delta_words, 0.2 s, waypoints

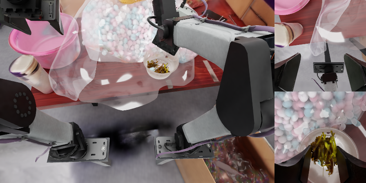R 128 436 471, 30 65 70, 83 17 -53, 48. L -252 263 347, -1 89 46, 100 1 1, 87. Camera 564, 1 87 50, 100 -1 0

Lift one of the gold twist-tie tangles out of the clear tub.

R right 40 down 4 near 3 tipnear 6 cw 2 tipleft 1 close 7 L right 0
